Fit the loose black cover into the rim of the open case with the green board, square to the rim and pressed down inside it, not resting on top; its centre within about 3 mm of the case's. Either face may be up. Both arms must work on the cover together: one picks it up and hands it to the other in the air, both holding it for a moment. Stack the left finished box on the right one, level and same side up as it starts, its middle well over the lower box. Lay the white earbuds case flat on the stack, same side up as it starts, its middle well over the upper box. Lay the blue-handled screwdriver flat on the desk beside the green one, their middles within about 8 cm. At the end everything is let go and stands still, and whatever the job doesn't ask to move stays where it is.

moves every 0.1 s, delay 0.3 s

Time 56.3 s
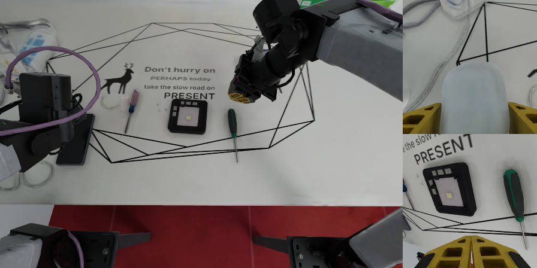C566 R520608323452587509584548475000 L409614320448561560576503564051

R531495491498505498500 L539492520501515498490
R533496490497506498500 L542491522502515497490
R538496488497507498500 L551488526503518497490
R533496490497507499500 L543488524504515496490
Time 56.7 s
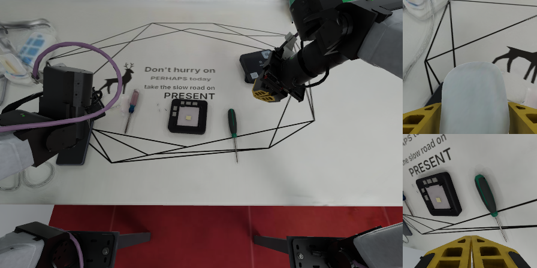C566 R532605323454588514582548468000 L421614324458562566585503552051

R533495489498506499500 L544488524504515496490
R534495488497506499500 L547489523503517497490
R539495486497507499500 L555490525503519497490
R530496489497506499500 L544490521503516497490
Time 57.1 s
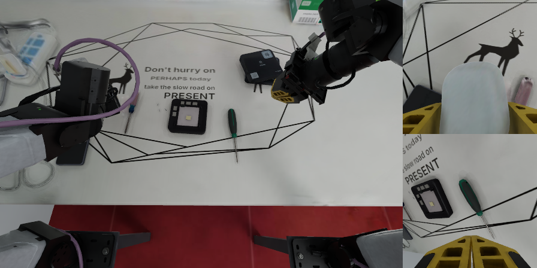C566 R543603321455588517579548462000 L432613328467563570591503541051

R529497487497506499500 L544490521504516496490
R530497487497506499500 L548490521504517496490
R536497485496507500500 L557490523504519496490
R529497488497506500500 L548489520504516496490
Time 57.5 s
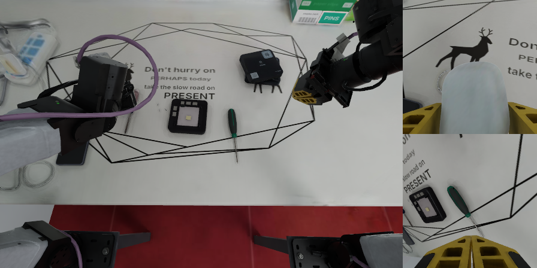C566 R553601320457588521576548456000 L443613332477563574596502528051

R525498487497504500500 L547489519504516496490
R523498486496504500500 L549489519504517496490
R527497485496505500500 L558490521504519496490
R522498488497505500500 L549490518503516496490
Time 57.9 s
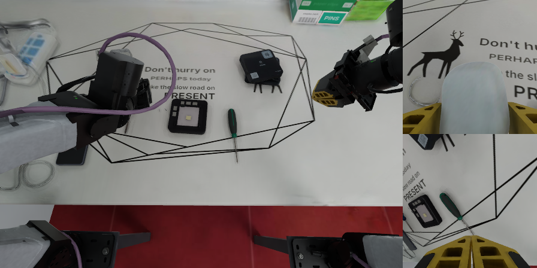C566 R563600318459588525573548451000 L454613336487563576599502516051

R511498490497502500500 L549489518504516496490
R502500491497500500500 L551489518504517496490
R500501492496500500500 L559490519504520496490
R500501493497500500500 L550491515504517496490
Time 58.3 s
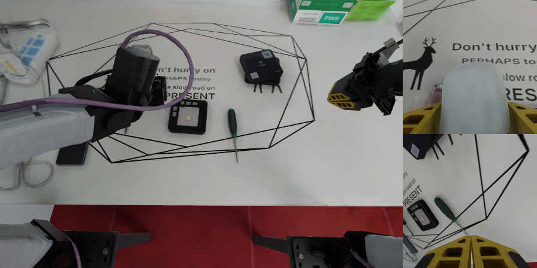C566 R571599316461588527570548447000 L465613339497563577600501503051

R500501494497500500500 L549491515504517496490
R500501494497500500500 L552490515504517496490
R500501494497500500500 L560490518504520496490
R500501494497500500500 L551490514504517496490
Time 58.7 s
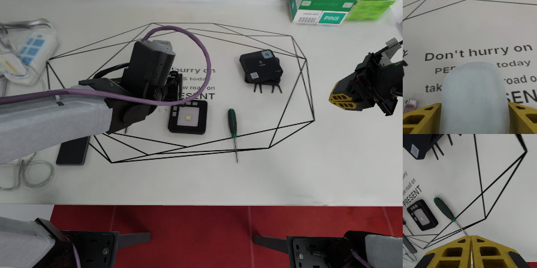C566 R571599316461588527570548447000 L477613342507563577600500490051

R500501494497501500500 L551491513504517496490
R500501494497501500500 L553492513504517496490
R500501494496501501500 L561492515504520496490
R500501493496501501500 L550492511504517496490
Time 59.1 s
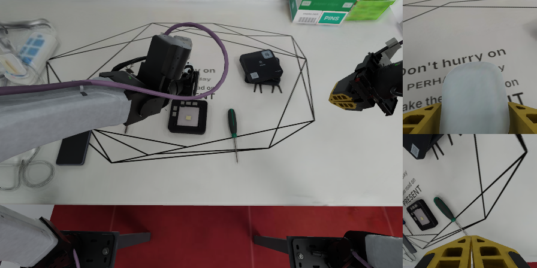C566 R571599316461588527571548448000 L488613346517563576598500478051

R500500494496501501500 L550494510504517496490
R500500494497501500500 L552496510503518496490
R500500495497501500500 L560498512503519496490
R500500495497501500500 L563499511502520497490
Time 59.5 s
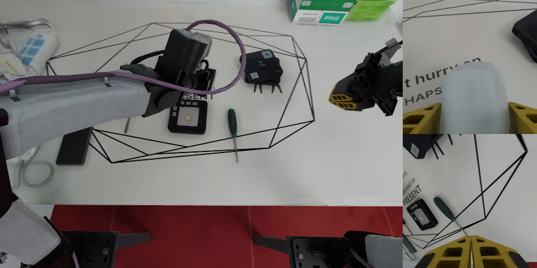C566 R571599316460588526571548448000 L499613349527563573594500466051

R500500495497501500500 L563499510502520497490
R500500494497501500500 L561500510502521497490
R500500494497501500500 L546500505502517497490
R500500495 L545504505501516498490
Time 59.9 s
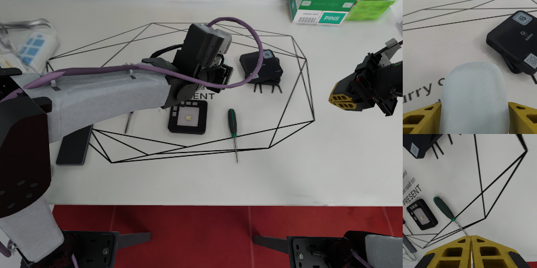C566 R571599316460588526571548447000 L513614353537561570589499454051

R501500496 L548506507501516498490
R501500496 L556505511502517497490
R501500497 L544506505502514498490
R501500498 L538509503501512498490
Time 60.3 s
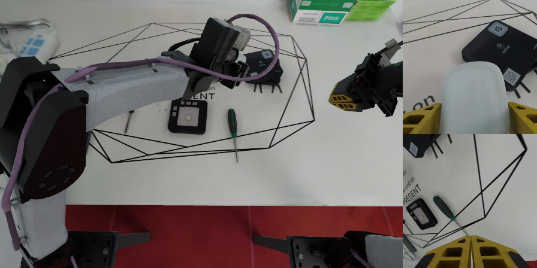C566 R571599315460588526570547447000 L524615357545560566583499444051

R501500498 L533510505500510499490
R501500498 L534508510501509498490
R501500498 L531509508501509498490
L526509502500508498490
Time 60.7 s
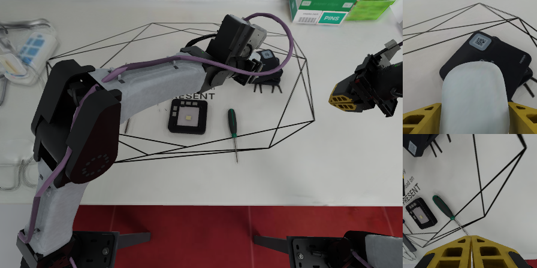C566 R571599315460588525570547447000 L534617361550560563578499438051

L521506498500508498490
L517503496500507498490
R501501501 L515497496501506498490
R501502503501501499500 L514492497502506497490
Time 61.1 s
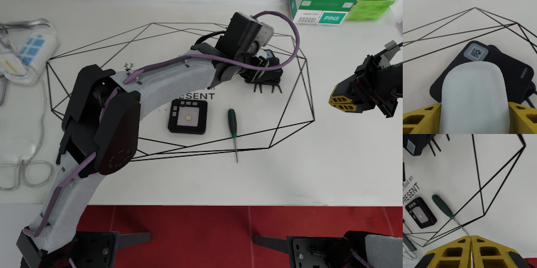C566 R571599314460588524570547446000 L539619365552559562577499436051

R501503504 L514490498503505497490
R501504504502501499500 L513488498503505497490
R500505504503500498500 L512485499504505497490
R500505505503500498500 L512482499504505497490
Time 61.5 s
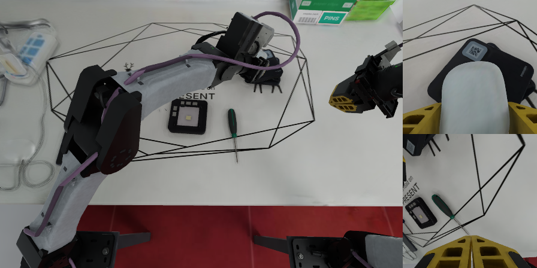C566 R571599314460588524570546445000 L540619364552560561577499436051

R500503506503500498500 L512480499504505496490
R500502506503500499500 L513480499504505496490
R500502505 L513480500504505495490
R500502504 L513479500505505495490
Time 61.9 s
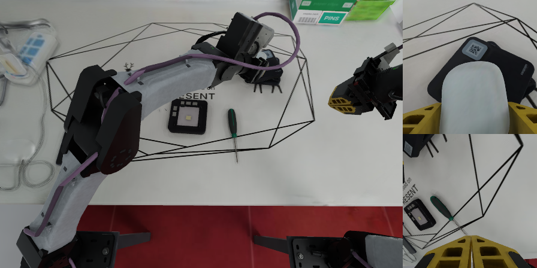C566 R571600314461589525570546445000 L539620364551561560576500435051

R500501504 L513480500505504495490
R500501504 L513480500505504495490
R500501503 L513480500504504495490
R500501503 L513480500504504495490
